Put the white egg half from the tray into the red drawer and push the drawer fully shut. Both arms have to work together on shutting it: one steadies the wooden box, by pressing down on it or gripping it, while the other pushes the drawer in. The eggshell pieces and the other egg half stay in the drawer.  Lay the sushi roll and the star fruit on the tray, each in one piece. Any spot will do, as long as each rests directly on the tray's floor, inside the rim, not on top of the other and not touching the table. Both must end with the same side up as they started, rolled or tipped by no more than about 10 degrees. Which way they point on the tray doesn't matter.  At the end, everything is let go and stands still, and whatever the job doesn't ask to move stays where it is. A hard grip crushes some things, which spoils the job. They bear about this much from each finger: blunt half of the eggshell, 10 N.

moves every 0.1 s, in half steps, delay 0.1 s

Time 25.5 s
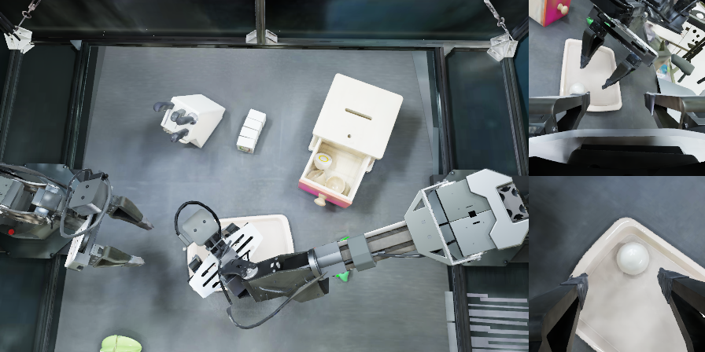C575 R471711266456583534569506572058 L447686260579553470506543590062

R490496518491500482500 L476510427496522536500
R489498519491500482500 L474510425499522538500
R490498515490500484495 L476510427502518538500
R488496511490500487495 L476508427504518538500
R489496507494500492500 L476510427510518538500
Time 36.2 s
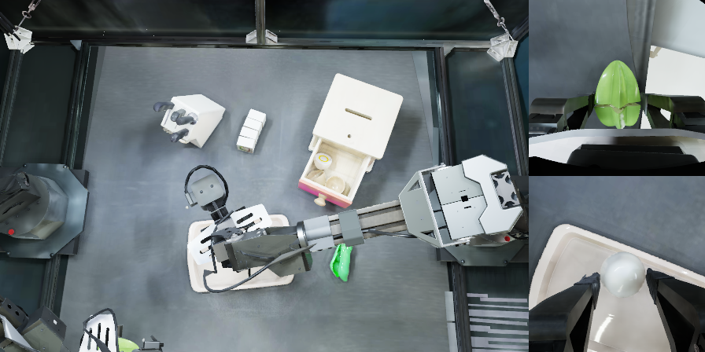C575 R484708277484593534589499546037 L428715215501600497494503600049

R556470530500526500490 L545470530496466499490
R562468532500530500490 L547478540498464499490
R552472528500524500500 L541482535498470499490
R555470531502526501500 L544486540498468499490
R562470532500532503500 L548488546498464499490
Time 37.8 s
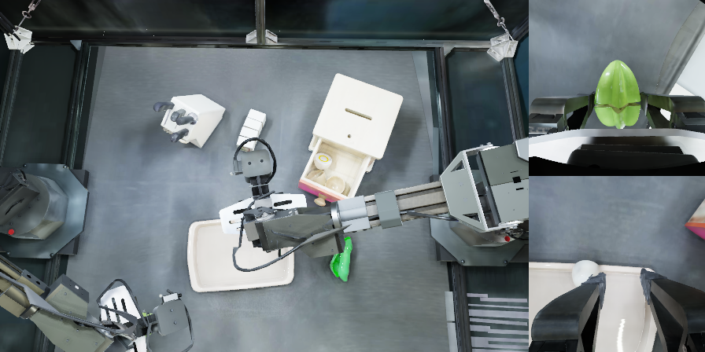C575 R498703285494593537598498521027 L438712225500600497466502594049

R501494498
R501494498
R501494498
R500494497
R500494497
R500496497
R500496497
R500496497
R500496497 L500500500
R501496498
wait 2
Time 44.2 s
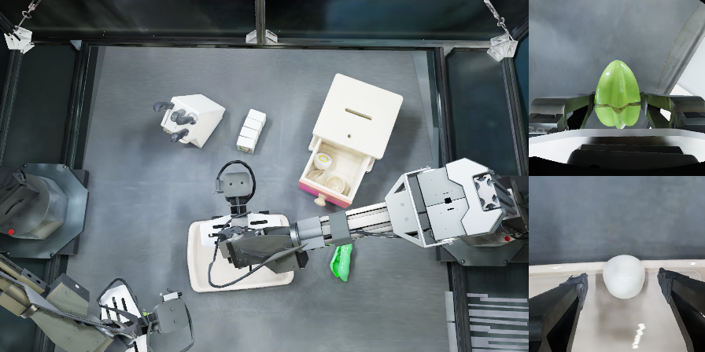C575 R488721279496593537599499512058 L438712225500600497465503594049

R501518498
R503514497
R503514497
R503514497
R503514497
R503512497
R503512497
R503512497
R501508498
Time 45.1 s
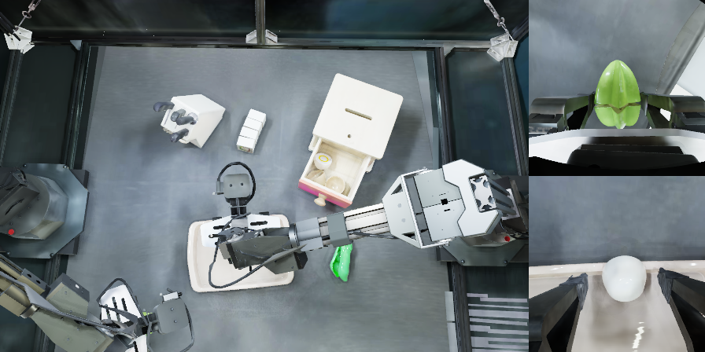C575 R488722279497593537599498512058 L438712225500600497465503594049

R500506500
hold
hold
hold
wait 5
R500498500500502500471
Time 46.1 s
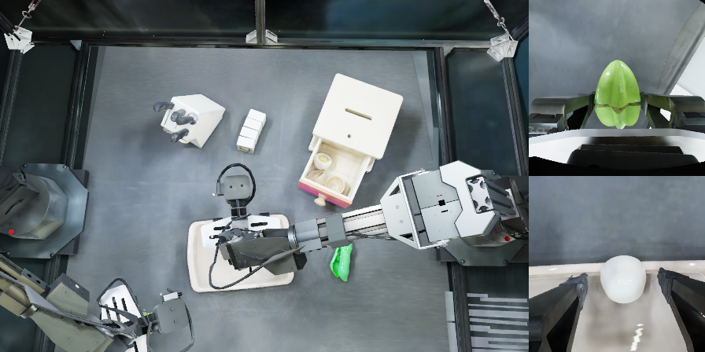C575 R488723279498593537599498512058 L438712225500600497465503594049

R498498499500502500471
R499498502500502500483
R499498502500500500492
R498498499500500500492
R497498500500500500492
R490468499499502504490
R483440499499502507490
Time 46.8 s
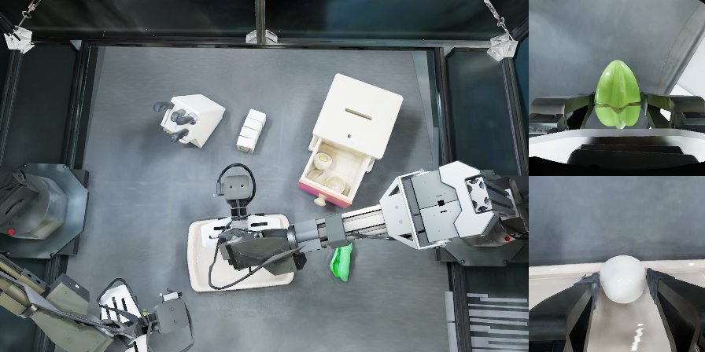C575 R488723279498593537599498511038 L438712225500600497465503594049

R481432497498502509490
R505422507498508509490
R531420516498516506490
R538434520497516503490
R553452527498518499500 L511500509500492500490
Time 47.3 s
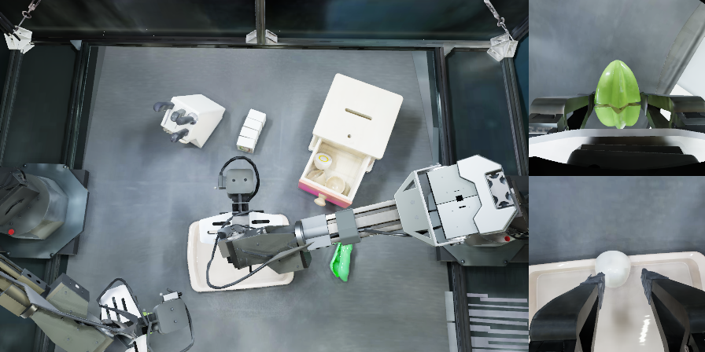C575 R490710280498593537600501504028 L438712225500600497465503594049

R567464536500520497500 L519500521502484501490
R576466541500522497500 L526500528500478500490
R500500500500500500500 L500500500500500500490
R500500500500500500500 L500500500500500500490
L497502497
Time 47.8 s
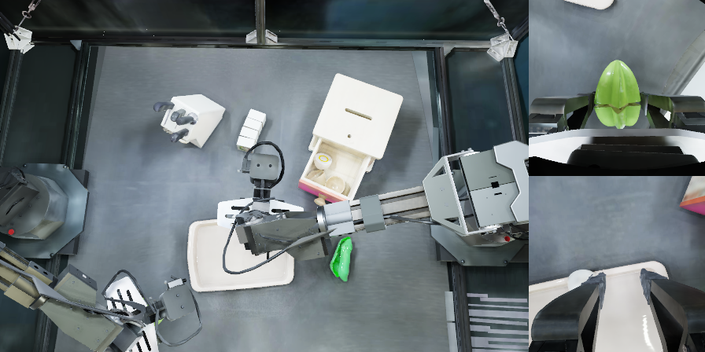C575 R497708283502593537600499496027 L440712228500600498459502591049

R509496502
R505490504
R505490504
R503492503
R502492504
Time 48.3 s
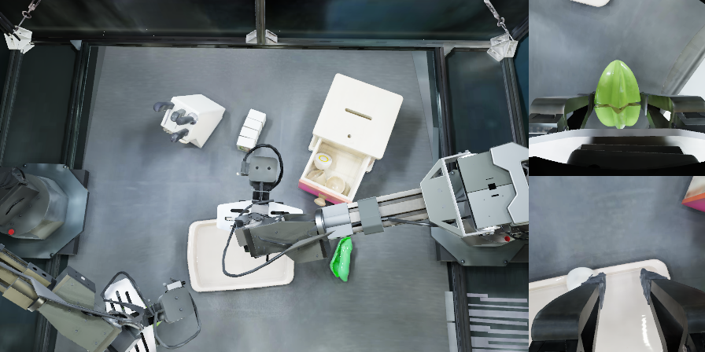C575 R498708283503593537600499496027 L441712228500600498458502591049

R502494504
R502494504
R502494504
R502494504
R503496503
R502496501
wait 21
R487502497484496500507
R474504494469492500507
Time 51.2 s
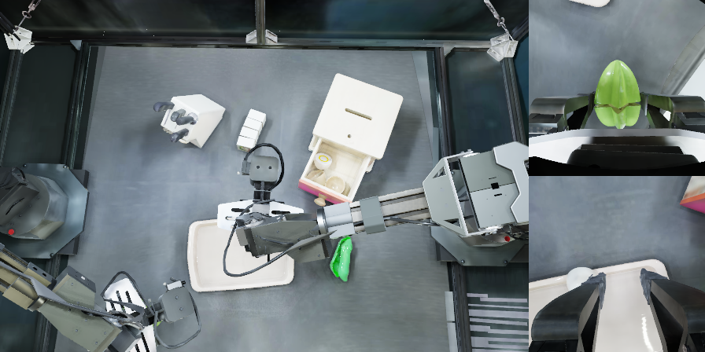C575 R499707283503594535600498497030 L441712228500600498458502591049

R461502496457492501511
R459508499456494499507
R459516496454494498510
R460520492454492498507
R472516492470494498500
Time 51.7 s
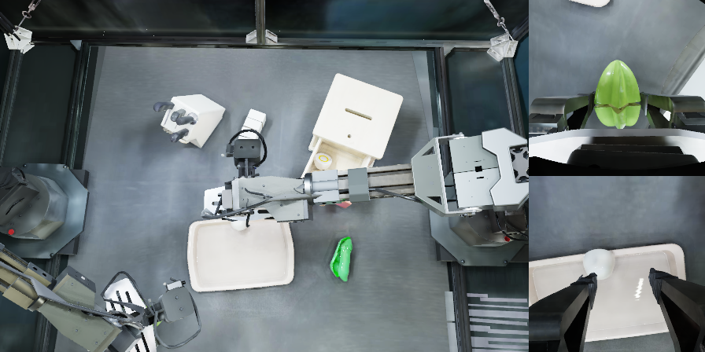C575 R491708282502600503600498504046 L441712228500600498458502591049

R477518493472496499507
R478520489472494499506
R478520492472494499500
R484516500482498500500
R488516498483498499507
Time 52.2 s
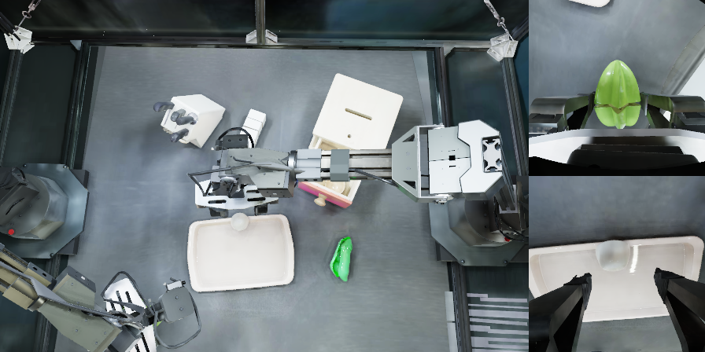C575 R488710282503599485600498508051 L441712228501600498458502591049

R488518495482496500507
R490520494479496500500
R490520497477496499500
R490516499482498500500
R491512498489498501500
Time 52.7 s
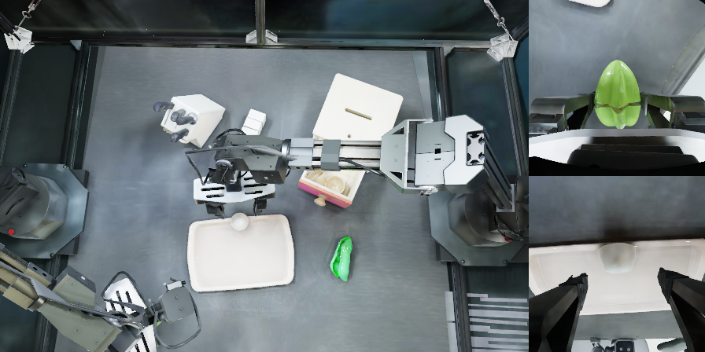C575 R487713281504596472599499511058 L441712228501600498458502591049

R493506496
R494504495
R494504495
R494506495
R494506495
R493504496
R493504496
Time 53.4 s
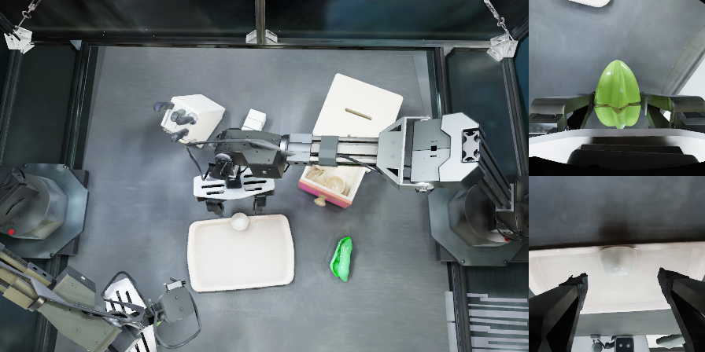C575 R487714281504595470599499511058 L441712228501600498458502591049

R497504497
R497502497
R497502497
R497502497
R497502497
R497502497
R497502497
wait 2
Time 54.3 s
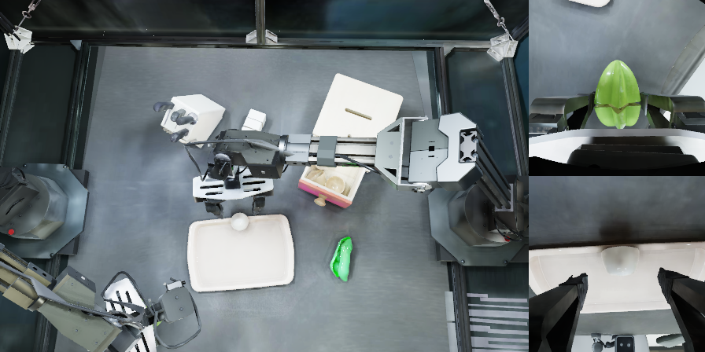C575 R486714281504595469599500511058 L441712228501600498458502591049

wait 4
R501516490508500499500
R503528481516500500500
R504526480514500499500
R507528480514498499500
R509530489514500499500
R509530492513502498500
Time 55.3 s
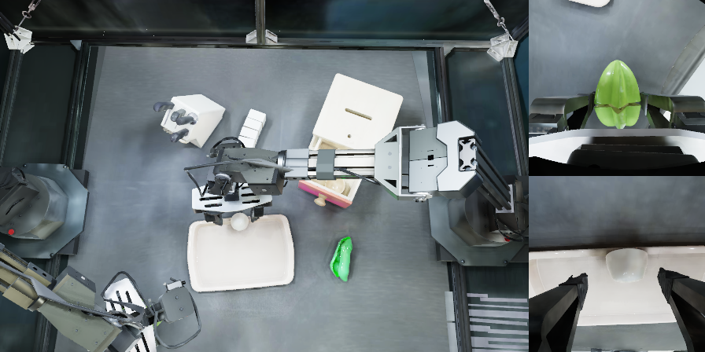C575 R485719278502598479599500512058 L441712228501600498458502591049

R508522494508500497500
R510520495
R510520495
R510520498
R510520495
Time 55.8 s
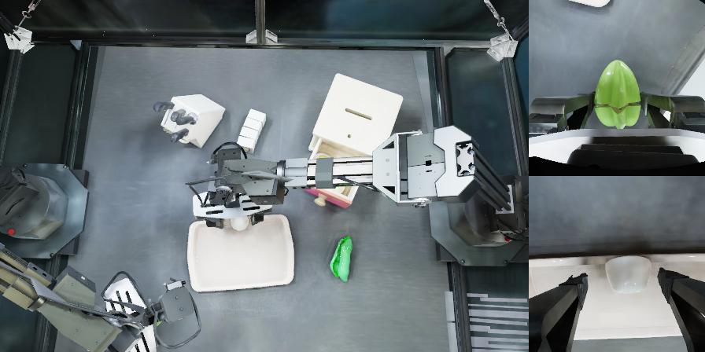C575 R485722277502598482599500513058 L441712228501600498458502591049

R511524493
R510520495
R510516495
R510510495
R508508497
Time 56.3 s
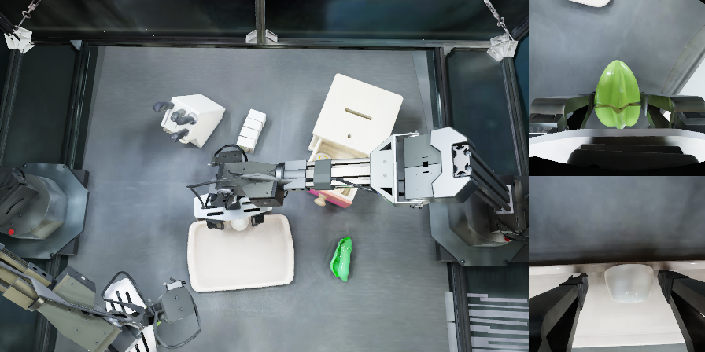C575 R485724277502598482599500513058 L441712228501600498458502591049

R508508497
R508508497
R508506497
R508506497
R508506497
R508506497
R508506497
R506504500
R507504498
R507504498
R506504500
R506504500
R506504500
R506504500
R506504500
R506502500
R504502498
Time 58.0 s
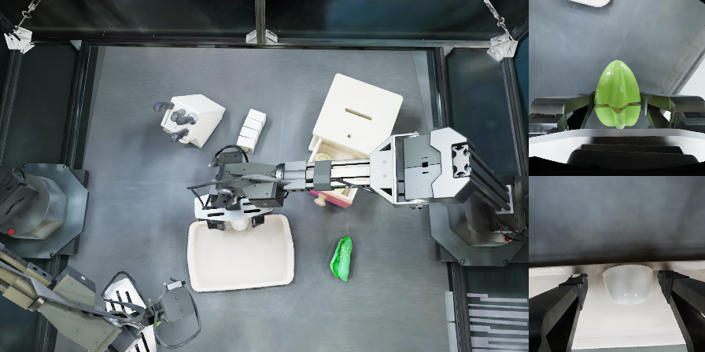C575 R486724277502598483599500512058 L441712228500600498458502591049

R504502498
R504502498
hold
R504504498
R503504500
R503504500
R505502504500500500494
R505502504500500500494
R506500505500500500491
R505500507500500497493
R503500505
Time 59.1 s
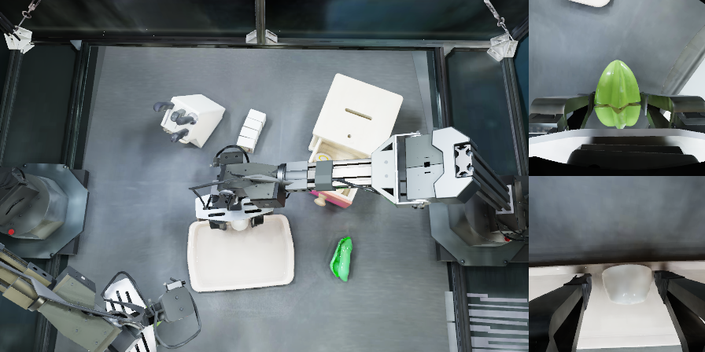C575 R486724277502598483599500512049 L441712228500600498458502591049

R503502505
R502502507
R500502506
R500502506
R500502506
R500502506
R499502507
R499502507
R499502507
R499502507
R499502507
R499502504
R499502504
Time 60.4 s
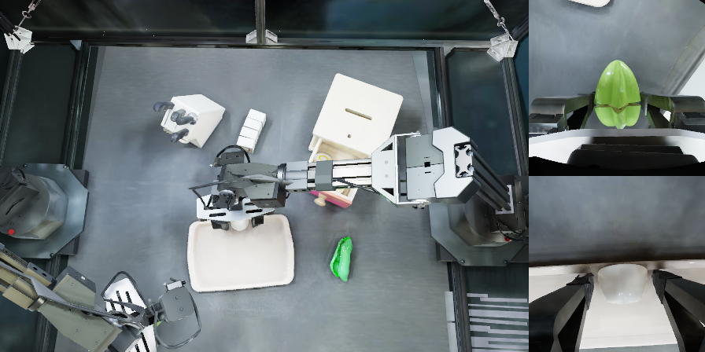C575 R487724277503598483599499512048 L441712228500600498458502591049

R499502504
R499502504
R499502504
R499502504
R499502504
R499502504
R498504509
R498506512
R498508509
R499512510
R499510507
R500508506
R499510507
R499510507
R499510507
R499510507
R499510507
R499510507
R499510507
R499510507
R499510507
R499510507
R499510507
R499510507
R499510507
R499510507
R499510507
R499510507
R499510507
R499510507500500500482
R499510507500500500482
R505510507501500498489
R502508507500500500492
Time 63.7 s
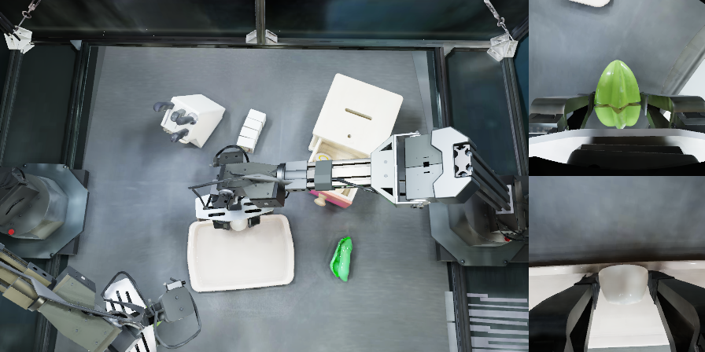C575 R486724277502598482599500512037 L441712228500600498458502591049

R505510507501500498492
R505510507501502498492
R503502505
R505492504
R504482501
R504470501
R500456500
R494444500
R487448500499500507490
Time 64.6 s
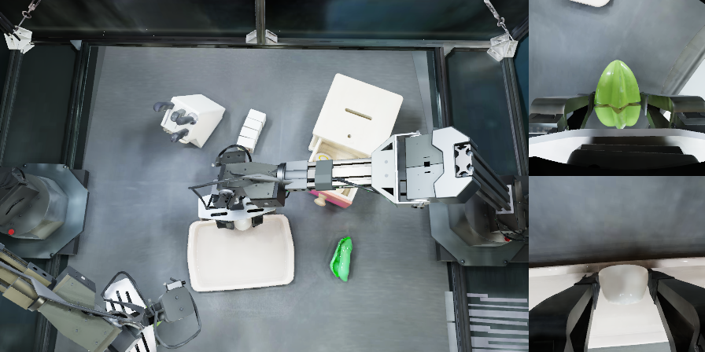C575 R489723277507598483599495512037 L441712228500600498458502591049

R484458500499500510490
R484466500499500510490
R484466500501502508490
R484468500501502508490
R484470500501500508490
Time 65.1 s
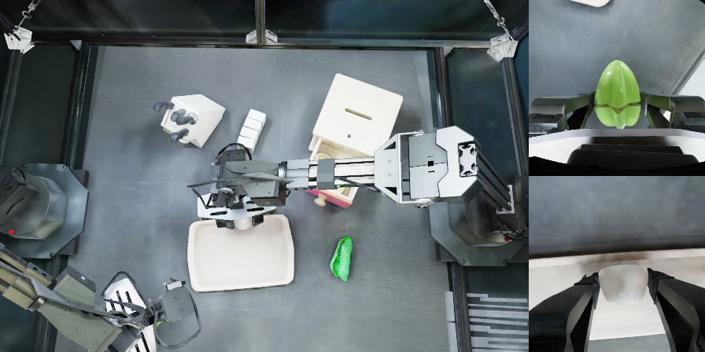C575 R488721277507598483599495512037 L441712228500600498458502591049

R484470500499500510490
R486470501499500510490
R486470498499500507490
R487470500499500507490
R486472498499502507490
R484472500499502510490
R484472500499500510490
R487472500501500508490
R487472500499500507490
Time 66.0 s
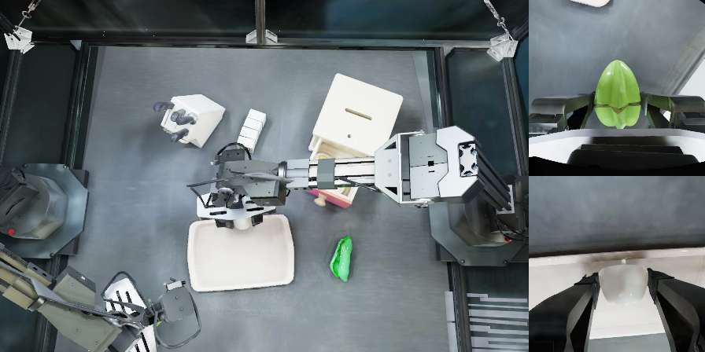C575 R488721277507598483599495512037 L441712228500600498458502591049

R487472500499500507490
R487472500501500508490
R484472500501502508490
R484472500501502508490
R487450500501502508490
R489428501501504508490
R508414512503512508490 L509500511500492500490
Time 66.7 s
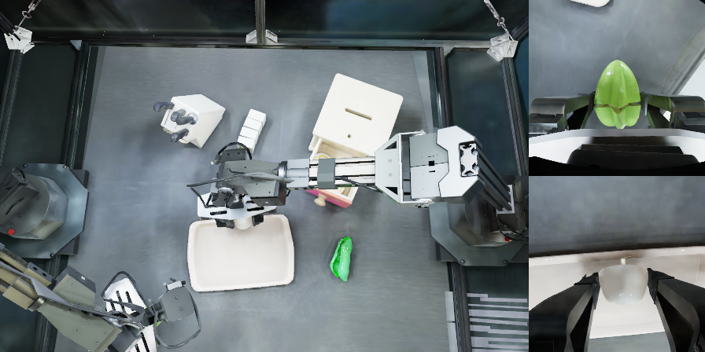C575 R489718277507598483599495511037 L441712228500600498458502591049

R526412522505516510490 L518500518500484500490
R539418528506518508490 L525500526500480500490
R551432536506520505490 L528500529500478500490
R557440538506522505490 L531500532500476500490
R560442538507522504490 L532500533500474500490
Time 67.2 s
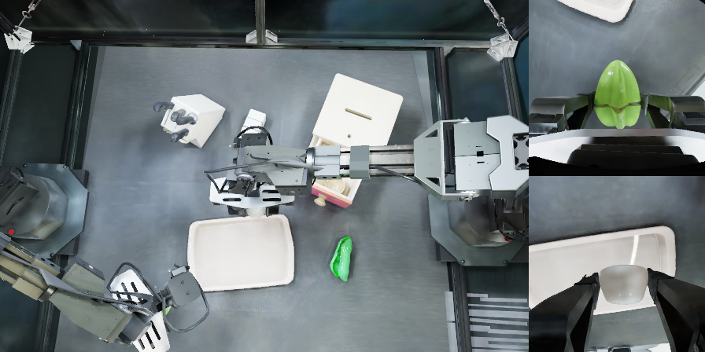C575 R498705282504599487600495498037 L445713233501600498446502584049

R542456528506516505490 L526498522500480500490
R545460528506514505490 L527498523500480500490
R555460531506516502490 L532498524500478500490
R561456539507520504490 L535500530498476499490
R545466530505516504490 L527500523498482499490
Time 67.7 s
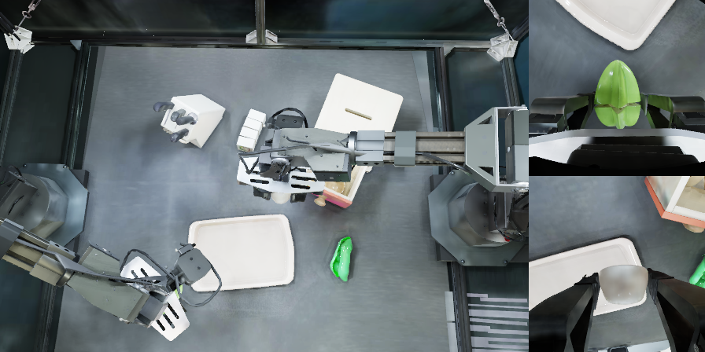C575 R510698289503600491599496485037 L451713240500600498433502574049

R546468529505516504490 L526500522500482500490
R556470532506518502490 L532498524500478497490
R567466539507520501490 L537498531500474497490
R548474530506516502490 L529498525501480498490
R551484530506514502490 L532500527501480498490
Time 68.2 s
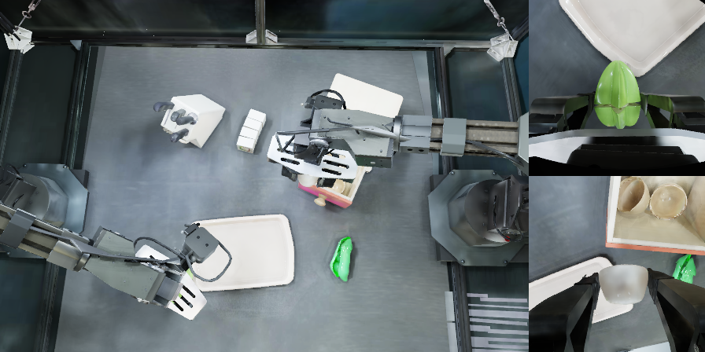C575 R522692296502600495596497473037 L457713246501600498422502562049

R561490533507516501490 L535500530500476500490
R565490537507520501490 L537500534500474500490
R552522534506518502490 L543502542501468498490
R540552527504512501490 L550506546500464497490
R520542514502508501490 L537504534500474497490
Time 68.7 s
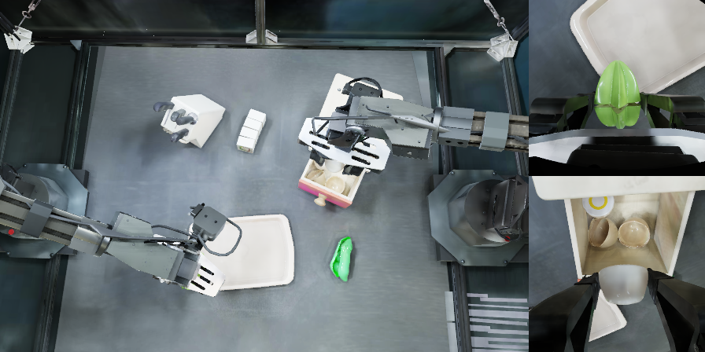C575 R534695302502600499593498462037 L465715254501600499410501544049

R509544508 L537506534500474497490
R502548501 L537508531500474500490
R500550503 L535508530500476500490
R500546503 L530510526500482497490
R499542502 L524512518500488497490
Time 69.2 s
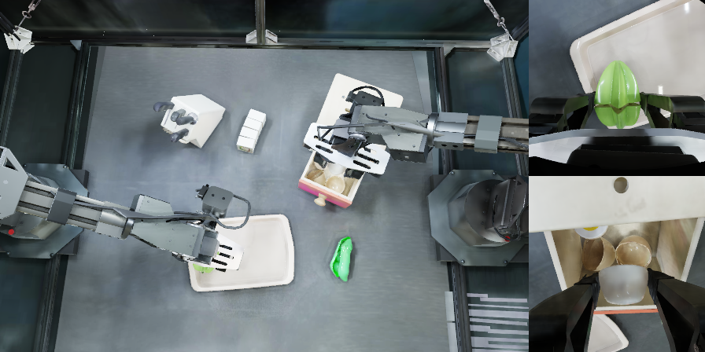C575 R535704303501600499592499461037 L472717261501600499404501527049

R502536501 L521514515500492497490
R502526501 L517508511501494498490
R500522503 L513506506
R500522503 L510508503
R502522501 L506512502
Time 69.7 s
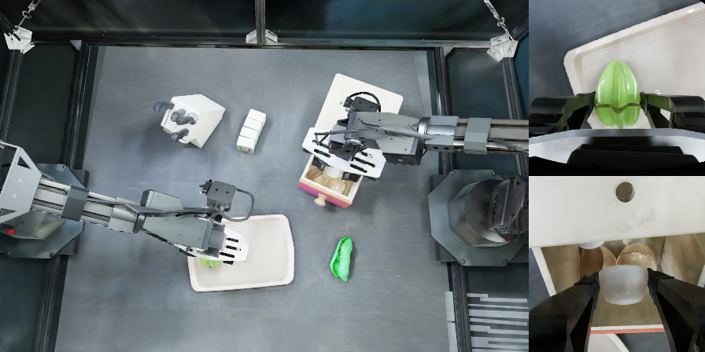C575 R535709303501600499592499461037 L474720263501600500403501524049

R502524501 L506512502
R502524501 L503512503
R502520501 L502512504
R502514501 L499508504
R502508501 L497508503
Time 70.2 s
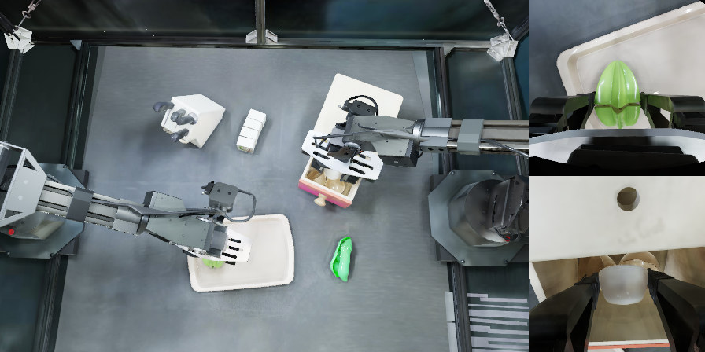C575 R535712303501600499592499461037 L475722263502600500403502523049

R503506503 L497508503
R502506501 L500506503
R503506503 L500506503
R502506501 L497508503
R502506501 L497508503
R502506501 L497508503
R502506501 L497508503
R502506501 L497508503
R502504501 L497506503
L497506503
L497506503
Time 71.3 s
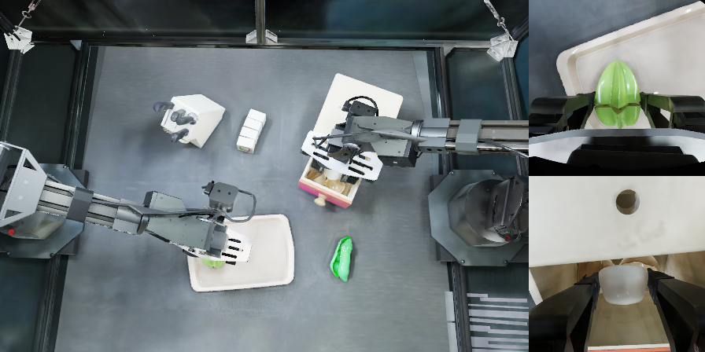C575 R535713303501600499592498460037 L475722263502600500403502523049

L497506503
L497506503
R500504500 L497506503
R499506502 L497506503
R500508500 L497506503
R500508500 L497506503
R500504500 L497506503
L497506503
R500500500500500500514 L497506503500498500514
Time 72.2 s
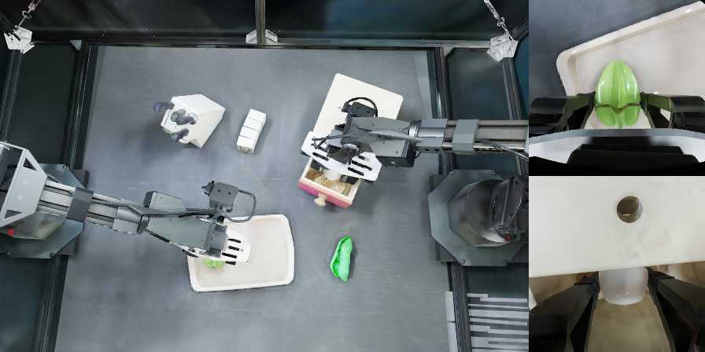C575 R535714303501600499592498460037 L475722263502600500403502523049

R500500500500500500510 L497506503500498500513
R500500500500500500506 L497504503500500500509
L497500503
hold
hold
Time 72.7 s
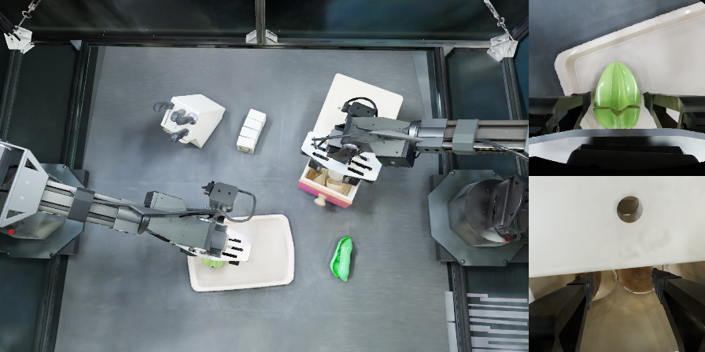C575 R535714303501600499592498460047 L475723263503600500403503523061

R492466503502500504500 L507474501500500497500
R482434506503498508500 L517448499498500493500
R479420506509500508500 L520420498499504489500
R482424503513500503500 L520400498500510487500
R485438493518498497500 L515396507506522484500
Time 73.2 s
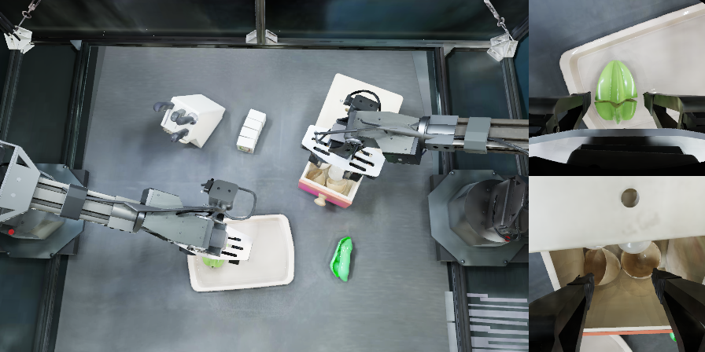C575 R534705304501600503591500459047 L476715263504600500403504525061

R485446484521496494500 L514398514510530482500
R486460486515496497500 L511424512507524485500
R484468481515496497500 L515432526507526485500
R484472479521498494500 L522434542509530484500
R484478479517496496500 L522442539507522485500
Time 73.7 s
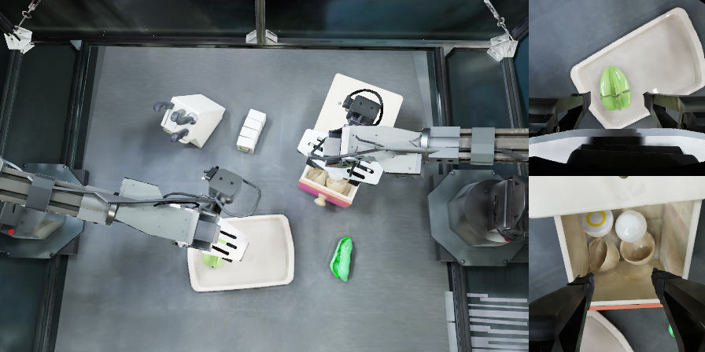C575 R533699301507598516591500458047 L477701268512599504412509546061

R485486474515496495500 L527450549509520484500
R484492476516500493500 L532454558510528482500
R485492477516498493500 L534458555507524482500
R485494474516496493500 L537462561506522481500
R485494474516496493500 L544466566508526478500
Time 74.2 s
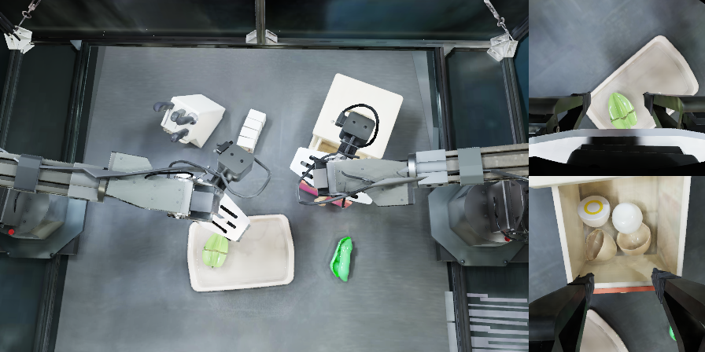C575 R532698296514595527591499459047 L481696280520598506422512562061

R485494477515498495500 L540468558507524480500
R485498477515498495500 L540470561507524480500
R485502477515498495500 L543472563508528478500
R488502480512496495500 L540476558507522480500
R487502478512496495500 L544476559506522481500
